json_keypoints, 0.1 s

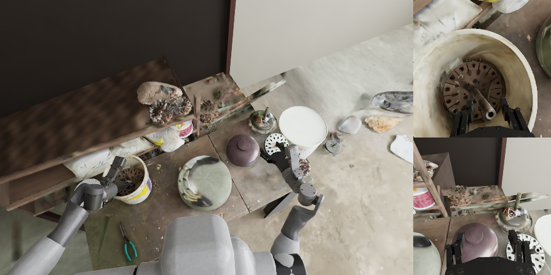R 468 -310 276, 92 29 -25, 30 -95 1, 72. L 394 332 181, 50 -17 -85, -33 -94 0, 45. Camera 16 -21 1210, 49 -2 -87, -7 -100 -2
{"right": {"points": [357.6, -344.3, 306.2, 454.7, -265.8, 275.4, 482.3, -354.0, 276.5]}, "left": {"points": [334.1, 353.2, 282.6, 383.2, 301.5, 180.7, 404.9, 363.3, 180.9]}}

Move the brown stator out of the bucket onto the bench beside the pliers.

{"left": {"points": [334.0, 351.9, 278.2, 390.2, 320.9, 176.3, 397.2, 340.9, 176.3]}}
